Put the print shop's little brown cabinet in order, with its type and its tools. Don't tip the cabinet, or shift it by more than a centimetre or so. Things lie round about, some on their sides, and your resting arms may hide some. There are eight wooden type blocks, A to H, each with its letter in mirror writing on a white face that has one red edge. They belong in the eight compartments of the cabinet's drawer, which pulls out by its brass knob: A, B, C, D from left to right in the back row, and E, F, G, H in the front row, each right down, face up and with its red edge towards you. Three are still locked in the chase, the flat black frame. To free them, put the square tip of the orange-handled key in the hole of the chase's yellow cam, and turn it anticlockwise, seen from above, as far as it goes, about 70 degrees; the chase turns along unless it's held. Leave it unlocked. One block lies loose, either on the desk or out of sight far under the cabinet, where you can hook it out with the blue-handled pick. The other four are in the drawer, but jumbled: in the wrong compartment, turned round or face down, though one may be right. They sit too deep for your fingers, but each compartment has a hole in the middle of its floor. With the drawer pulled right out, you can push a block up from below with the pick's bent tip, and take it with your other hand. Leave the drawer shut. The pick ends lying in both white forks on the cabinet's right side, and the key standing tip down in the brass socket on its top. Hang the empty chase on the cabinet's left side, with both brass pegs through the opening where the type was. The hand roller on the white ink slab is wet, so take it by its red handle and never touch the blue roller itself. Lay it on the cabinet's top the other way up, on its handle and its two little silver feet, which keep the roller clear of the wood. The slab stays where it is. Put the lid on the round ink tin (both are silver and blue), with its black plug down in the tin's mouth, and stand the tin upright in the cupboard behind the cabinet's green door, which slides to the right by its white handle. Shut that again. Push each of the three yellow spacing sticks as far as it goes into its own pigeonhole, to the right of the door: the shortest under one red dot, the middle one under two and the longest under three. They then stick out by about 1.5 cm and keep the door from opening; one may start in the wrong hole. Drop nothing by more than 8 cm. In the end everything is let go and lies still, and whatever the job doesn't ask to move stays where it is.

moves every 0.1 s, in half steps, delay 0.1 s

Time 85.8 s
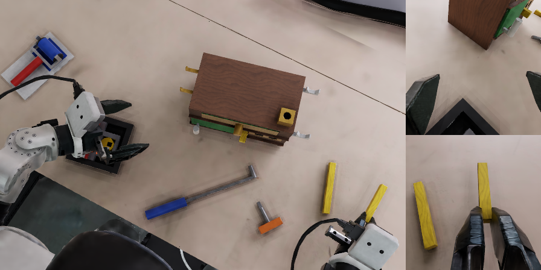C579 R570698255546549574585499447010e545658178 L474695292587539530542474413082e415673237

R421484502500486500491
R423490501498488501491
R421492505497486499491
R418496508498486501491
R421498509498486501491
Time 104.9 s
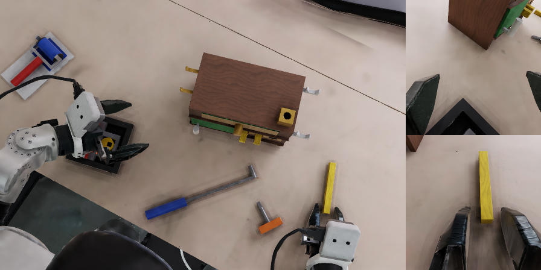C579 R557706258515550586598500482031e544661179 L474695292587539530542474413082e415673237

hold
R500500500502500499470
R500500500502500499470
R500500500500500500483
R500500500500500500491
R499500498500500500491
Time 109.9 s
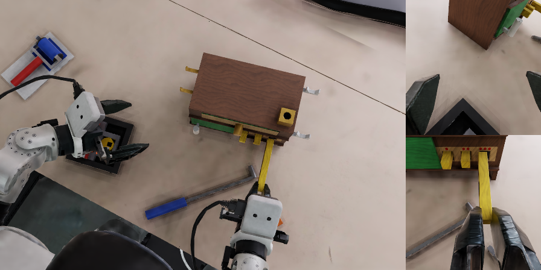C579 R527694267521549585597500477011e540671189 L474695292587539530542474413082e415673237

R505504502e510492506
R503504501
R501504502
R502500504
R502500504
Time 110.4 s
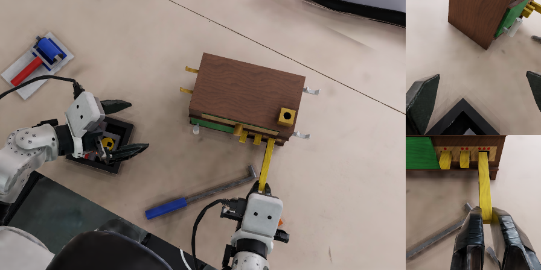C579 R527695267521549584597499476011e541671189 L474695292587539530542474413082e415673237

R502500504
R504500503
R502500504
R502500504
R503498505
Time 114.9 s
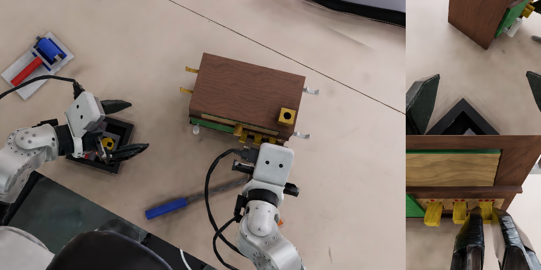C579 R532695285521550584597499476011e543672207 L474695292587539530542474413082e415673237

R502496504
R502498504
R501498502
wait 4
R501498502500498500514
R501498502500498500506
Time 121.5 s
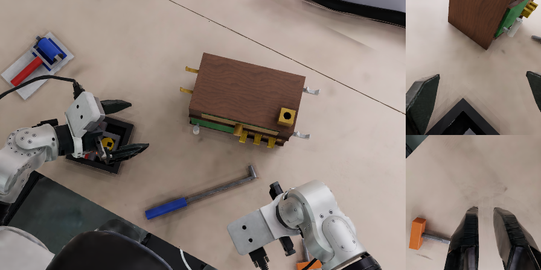C579 R528699249478596483458507590016e556643216 L474695292587539530542474413082e415673237

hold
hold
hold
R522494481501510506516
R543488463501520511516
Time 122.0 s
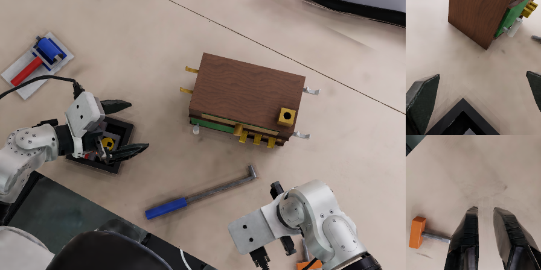C579 R530699249479596483458506591022e557642214 L474695292587539530542474413082e415673237

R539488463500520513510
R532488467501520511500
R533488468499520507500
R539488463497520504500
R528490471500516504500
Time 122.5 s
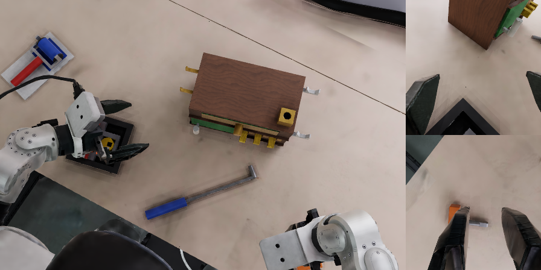C579 R539697241473595486472506596032e558638204 L474695292587539530542474413082e415673237

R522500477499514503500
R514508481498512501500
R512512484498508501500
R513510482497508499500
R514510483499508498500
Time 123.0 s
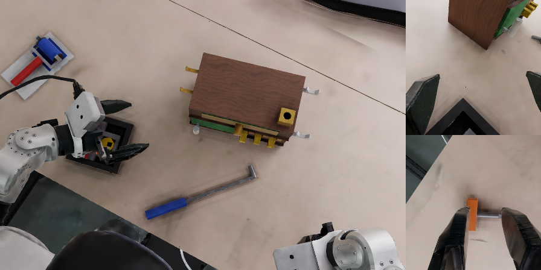C579 R543697237471595488478506597032e557635200 L474695292587539530542474413082e415673237

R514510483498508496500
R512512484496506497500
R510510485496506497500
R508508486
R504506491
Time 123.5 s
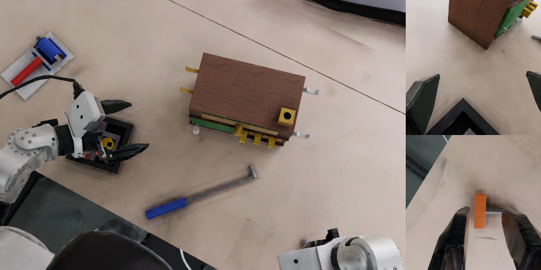C579 R545699235472595489482506598032e557635199 L474695292587539530542474413082e415673237

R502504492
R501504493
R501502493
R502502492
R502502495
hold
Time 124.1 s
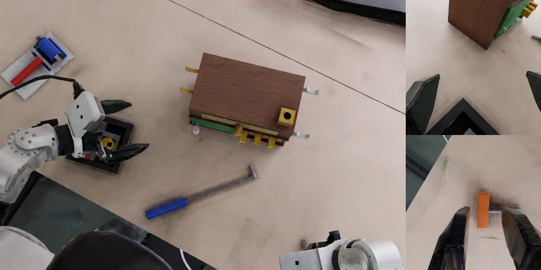C579 R546699234472595489483507598032e557635198 L474695292587539530542474413082e415673237

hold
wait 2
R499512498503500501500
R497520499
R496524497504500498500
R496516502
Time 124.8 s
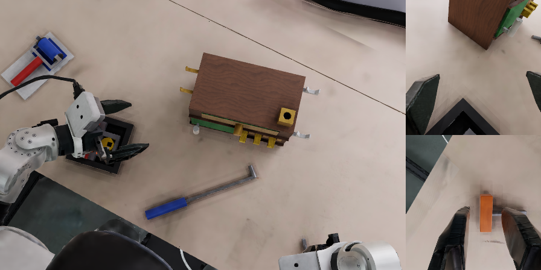C579 R545701234472595490484506599032e557635198 L474695292587539530542474413082e415673237

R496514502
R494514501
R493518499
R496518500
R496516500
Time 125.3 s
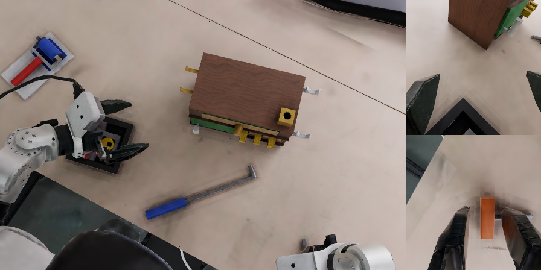C579 R545705233473596490484506599032e557637198 L474695292587539530542474413082e415673237

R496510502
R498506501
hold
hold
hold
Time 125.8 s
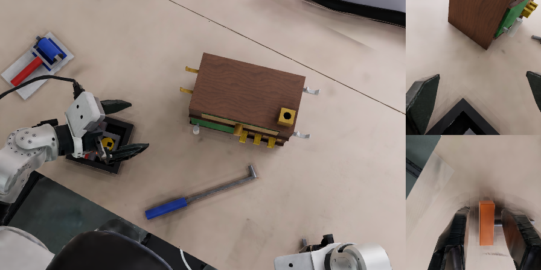C579 R545706234473596491484505599032e557638199 L474695292587539530542474413082e415673237

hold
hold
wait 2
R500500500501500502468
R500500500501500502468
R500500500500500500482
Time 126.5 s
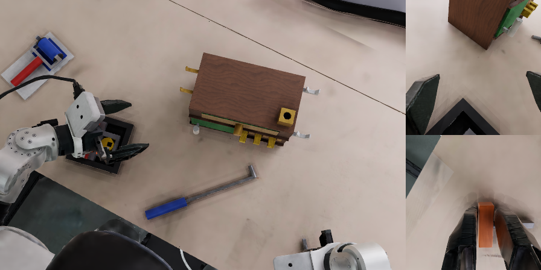C579 R545706234473596490484505599016e557638199 L474695292587539530542474413082e415673237

R500500500500500500488
R500500500500500500488
R500500500500502500488
R500488500
R500476500
R496462505
R487456514500504504490
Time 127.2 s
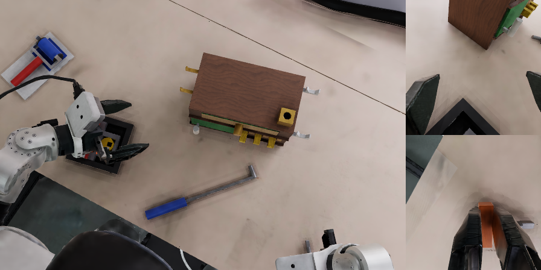C579 R546705233474596490485506599013e557637199 L474695292587539530542474413082e415673237

R467464532497512511490
R449474548493522515490
R445484550491522516490
R444486551490524519490
R442486552490526519490
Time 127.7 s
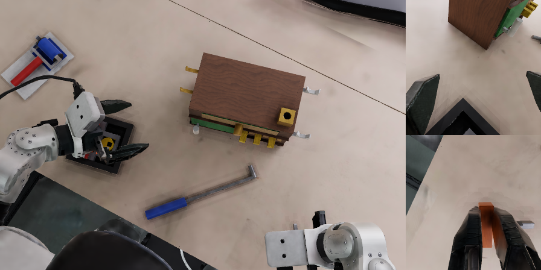C579 R537699241465593489495510599013e558638203 L474695292587539530542474413082e415673237

R448486551493526517490
R446478548494524519490
R441470546499524523490
R442468543502520524490
R434454541505520529490
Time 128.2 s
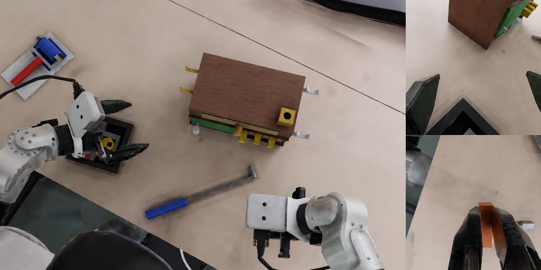C579 R524696251449585493512516598013e557642211 L474695292587539530542474413082e415673237

R420440546509520534490
R412426544514522538490
R413418536516520541490
R420418528519518542490
R428420523519518542490
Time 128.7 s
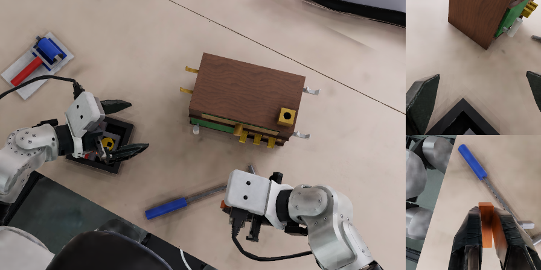C579 R510685259430571507524513596013e557643213 L474695292587539530542474413082e415673237

R442428518518518541490
R452434517518520541490e498522480
R463442516518520541490e497528474
R470444516518520541490
R479448516519520540490
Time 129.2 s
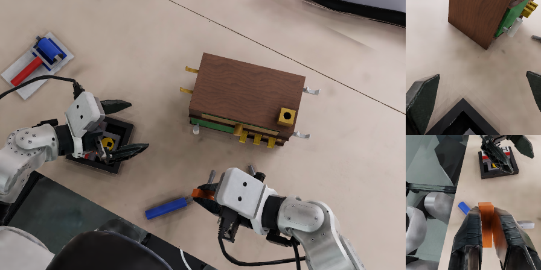C579 R500674262416547526536513592013e557647208 L474695292587539530542474413082e415673237

R483452511518520541490
R491458509517522539490
R496460509517522539490
R500464509517524539490
R502464508517524539490
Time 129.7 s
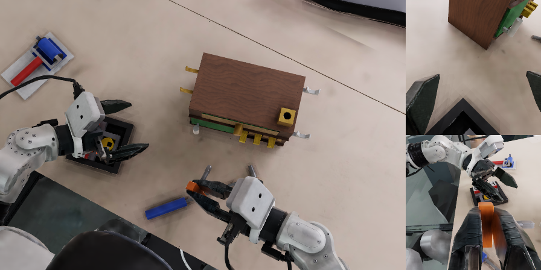C579 R499669264413518547549519585013e554654200 L474695292587539530542474413082e415673237

R506466506516522541490
R509468504516522541490
R514472504515524540490
R515474506514524538490
R514474504514524538490
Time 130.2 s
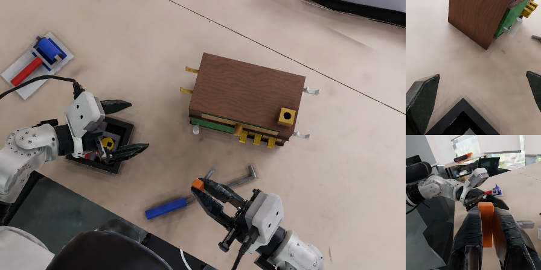C579 R501666264421493561557528577013e550660193 L474695292587539530542474413082e415673237

R515476503512524539490
R517478502512524539490
R517478502512524539490
R516480500512524539490e452542479
R515482499509524538490e447540479
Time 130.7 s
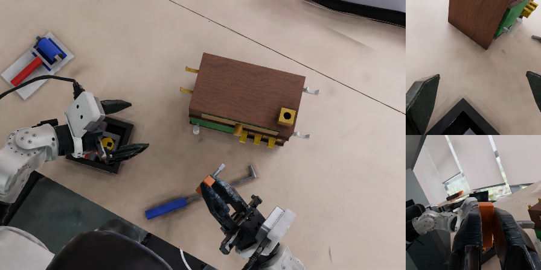C579 R504663265440468573561541568013e543668188 L474695292587539530542474413082e415673237

R511484499508516523490
R504486498508506510490
R498490496
R495490496
R495490496
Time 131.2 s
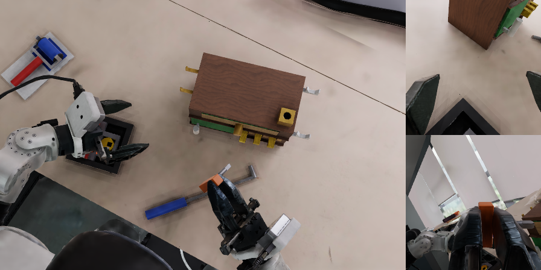C579 R507663266452459578562547563013e537673186 L474695292587539530542474413082e415673237

R495490496
R495490496
R495492496
R496496497
hold
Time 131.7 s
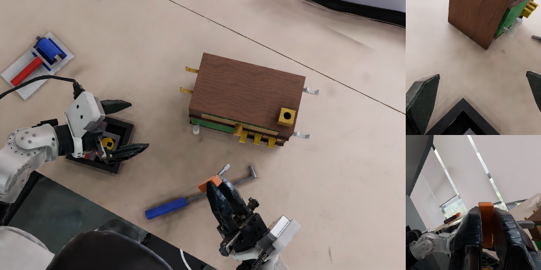C579 R506661265452457577561546564013e537673186 L474695292587539530542474413082e415673237

hold
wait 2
L503464496506506499474
L506428494512510498474
L511424487520520496485
L516444484526524493500
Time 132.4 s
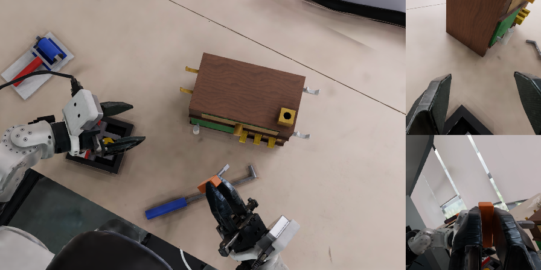C579 R506661265452457577561546564013e537673186 L475688291588538529539478410058e414672238

L517464481530530493500
L518472483536530494500
L517478481536530494500
L516480484536530494500
L516480484536530494500
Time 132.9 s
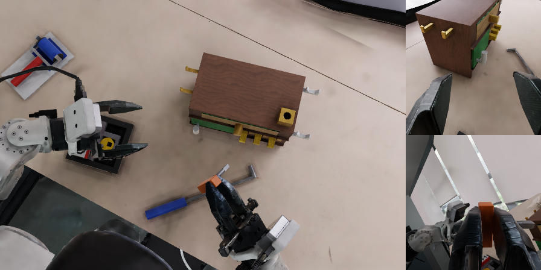C579 R506661265452457577561546564013e537673186 L479680288595527517518498402057e413671240

L518480483534530495500
L517480481534532495500
L515480482533532493500
L515482482533530493500
L515482482534530495500
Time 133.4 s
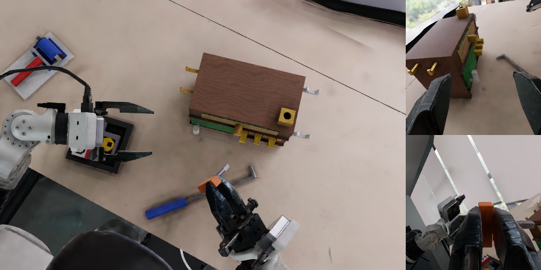C579 R506661265452457577561546564013e537673186 L483675284598520500495523403057e415672243

L516482480534530495500
L514482481534530495500
L514482481533530493500
L515482482533530493500
L515482482534530495500
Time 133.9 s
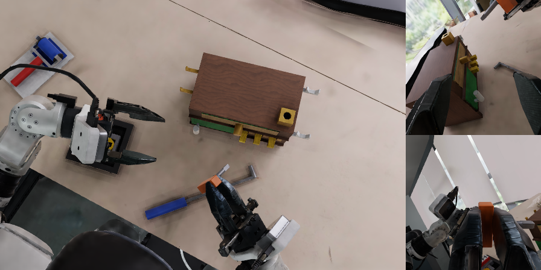C579 R506661265452457577561546564013e537673186 L486670280597518482475550417057e418673250

L515484482532530496500
L515484482532532496500
L514484483531532494500
L514484483532530496500
L513484482531530494500e507478542
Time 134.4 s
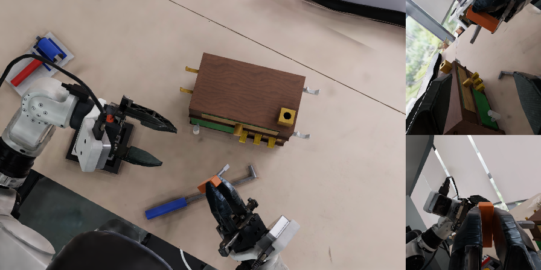C579 R506661265452457577561546564013e537673186 L490666276592520466462568437057e422673257

L515484482534530495500e506472545
L515482482532530492500
L517476481528530489500
L514480481530530493500
L517486481522524495500e512474534
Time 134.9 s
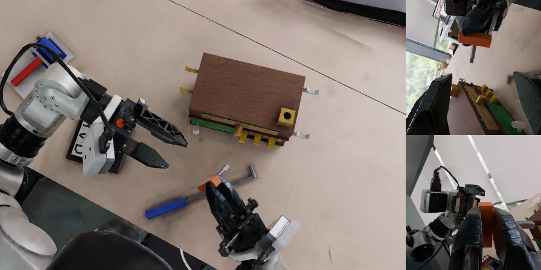C579 R506661265452457577561546564013e537673186 L493663273584528453454582467057e426669266

L518492483513516495500e504474528
L516498487506510499500
L517496489504508495500
L517496493505506497500
L517496493507506496500
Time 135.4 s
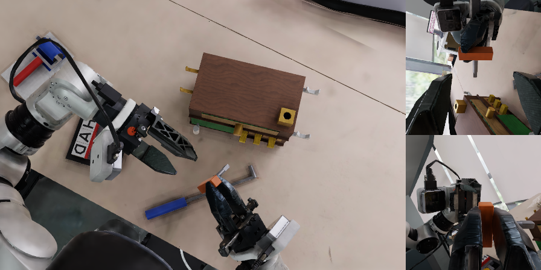C579 R506661265452457577561546564013e537673186 L496662269578532446452586481057e428666270

L515496494505504497500e507488512
L510496497e501488511
L504496500
L504494500
L504494503
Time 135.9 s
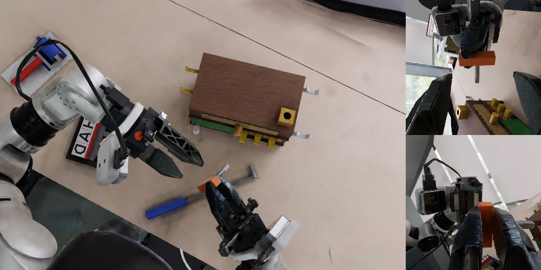C579 R506661265452457577561546564013e537673186 L498662268577532446452586484057e428665271

L502492504
L502492504
L502494504
L501496502
hold
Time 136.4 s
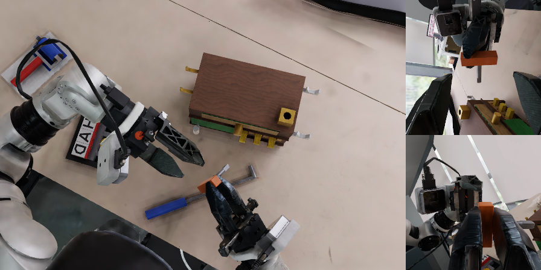C579 R506661265452457577561546564013e537673186 L498662268578533446453587485057e429665272

hold
hold
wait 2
L512502493
L522506486498498501500
L528512480
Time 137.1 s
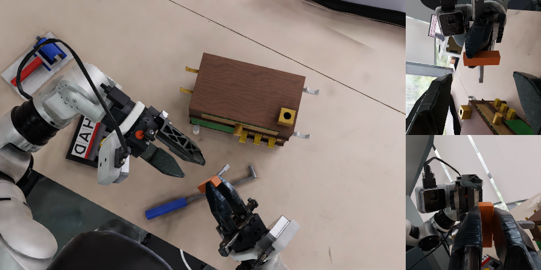C579 R506661265452457577561546564013e537673186 L500661267578531446454587483057e429666272

L526514481
L521514484
L515508490
L510508490
L512506489
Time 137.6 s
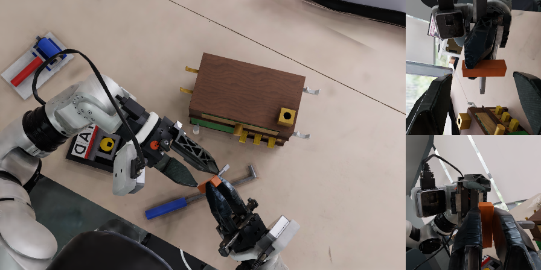C579 R506661265452457577561546564013e537673186 L503663265578531446453586482057e431667271

L514508488
L516510487
L515508490
L510506492
L504502495
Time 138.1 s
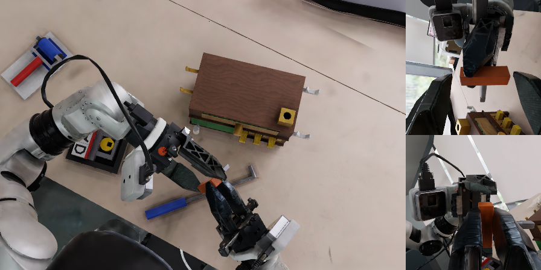C579 R506661265452457577561546564013e537673186 L506664263578531446453586482057e433668271

L503502496
L503502496
L503502496
hold
hold
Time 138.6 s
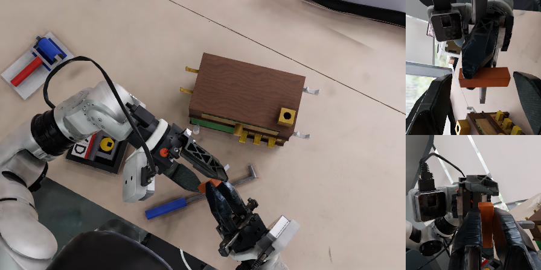C579 R506661265452457577561546564013e537673186 L506665263578532446453586483057e433669271

L499500498500500500460
L500500500500500500460
L500500500500500500460
L500500500500500500460
L500500500500500500460
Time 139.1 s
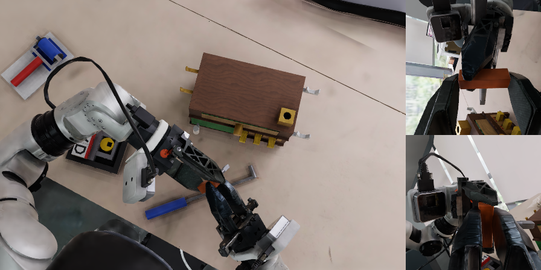C579 R506661265452457576561546564013e537673186 L506665263578532446453587483042e433669271

L500500500500500500460
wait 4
R500500500500500500514
R500500500500500500514
R500500500500500500512
hold
hold
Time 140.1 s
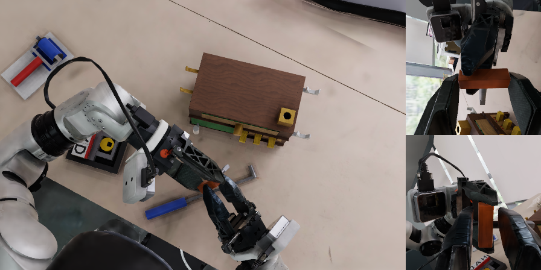C579 R506661265452457576561546564026e537673185 L506665263578532446453587483042e433669271

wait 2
R505504493
R511510483
R517514477
R520514478
R523516476499504498500
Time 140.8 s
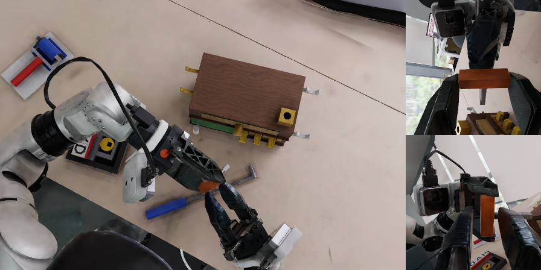C579 R507663262451457576561546565026e537672183 L506665263578532446453587483042e433669271

R526520472
R526514488494516489500
R525508509490528482500
R521498522489536476500
R519496526490536474500
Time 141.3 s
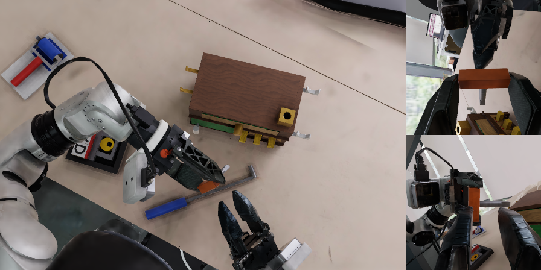C579 R512666260458464583570546555026e537669179 L506665263578532446453587483042e433669271

R529498520487536473500
R540502515485534472500
R555504504483532473500
R564504501483532473500
R577506494480532472500
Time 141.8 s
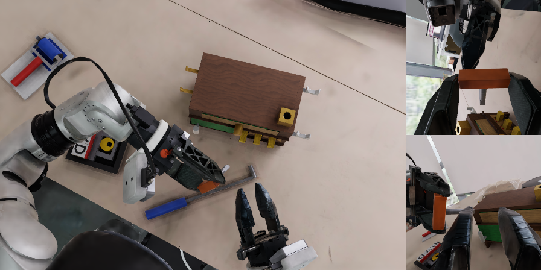C579 R521667263476481595589535529026e538665176 L506665263578532446453587483042e433669271

R582506492478530473500
R557502492486520483500e507468483
R560502488488522486500e499472482
R570504482485524485500
R562504484487520484500
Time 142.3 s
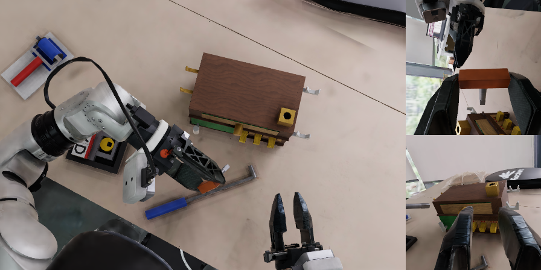C579 R536669259495499600598521506026e540655171 L506665263578532446453587483042e433669271

R565500481488522486500
R572504474487526484500
R571506471485524485500
R571500468488524486500
R573500462489524488500
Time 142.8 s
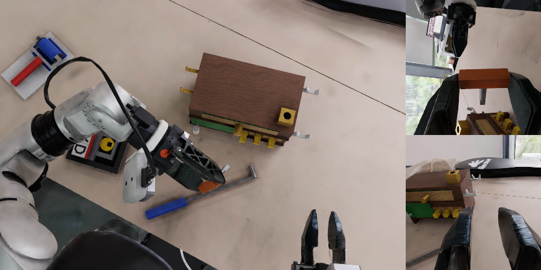C579 R548671254509509599599513490026e540647168 L506665263578532446453587483042e433669271

R574502460489524488500
R555496475494518489500
R546496479495514491500
R541498480493514492500
R541502475492514493500
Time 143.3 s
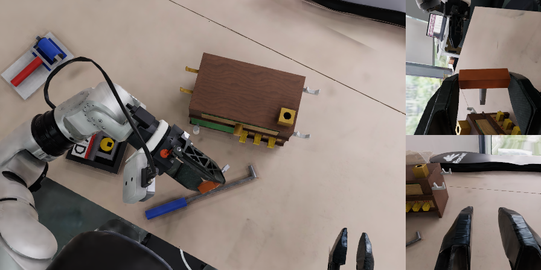C579 R559672247523516596597506475026e539642165 L506665263578532446453587483042e433669271

R535500481494512494500e491496491
R533498484496510493500e491500491
R528502485495508496500
R525502487495506496500
R525504487495508496500
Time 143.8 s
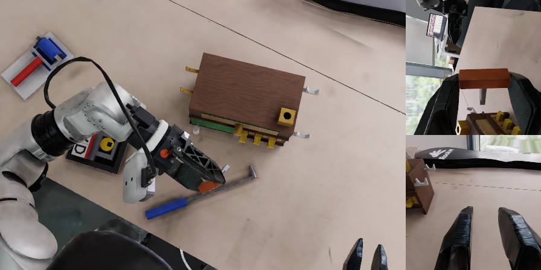C579 R563672244529518594595502470026e537640164 L506665263578532446453587483042e433669271

R525502487495508496500
R524504485495508496500
R519502489496506497500
R514500492
R512500493
